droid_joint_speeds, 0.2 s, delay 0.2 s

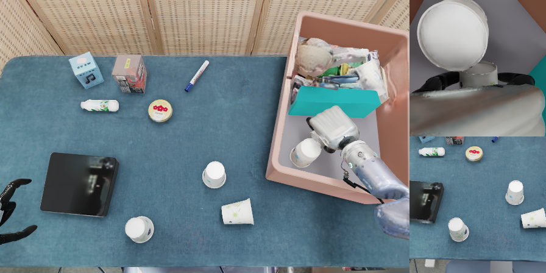R joints 54 -69 -1 -72 -61 34 -20, 518 -339 132, 6 -12 -99, 89 46 0, 50, tips 0 91 124, -11 134 143, -21 77 98, -34 85 78, -49 82 69. L joints -4 -65 -1 -99 90 86 8, 311 366 218, 46 -40 -79, 87 2 50, 96, tips -11 70 140, -2 153 141, 12 80 93, 28 85 80, 45 83 72. Camera 236 -16 855, 36 0 -93, 1 -100 1

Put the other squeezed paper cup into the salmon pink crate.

[0.00, 0.00, 0.00, 0.00, 0.00, 0.00, 0.00, 0.24, -0.001, -0.004, 0.005, 0.001, 0.015, 0.001, 0.000, 0.000, 0.000, 0.000, 0.000, 0.000, 0.000, 0.000, 0.000, 0.00, 0.00, 0.00, 0.00, 0.00, 0.00, 0.00, 0.00, 0.000, 0.000, 0.000, 0.000, 0.000, 0.000, 0.000, 0.000, 0.000, 0.000, 0.000, 0.000, 0.000, 0.000, 0.000]
